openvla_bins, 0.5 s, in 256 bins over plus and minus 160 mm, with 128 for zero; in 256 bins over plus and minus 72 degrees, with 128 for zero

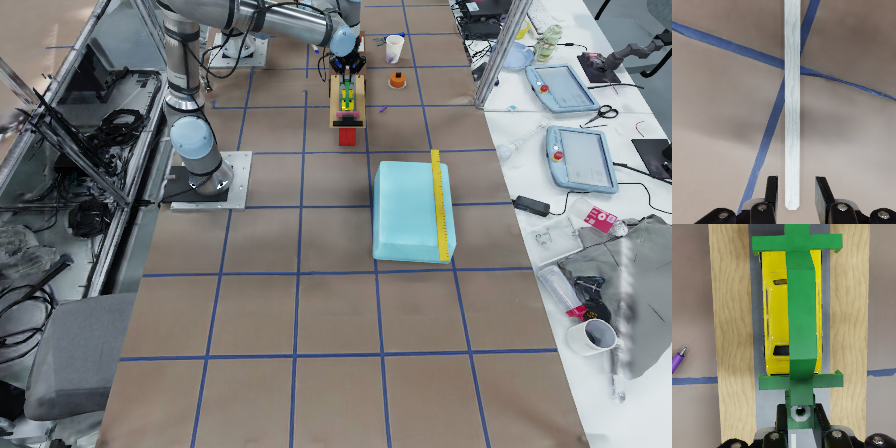R 41 -540 1292, 1 50 86, -100 0 1, 20. L -163 -1021 1613, 1 50 87, -94 30 -16, 29. Camera 997, -1 -49 -87

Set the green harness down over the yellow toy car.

129 130 131 127 129 129 0 128 128 128 128 128 128 86
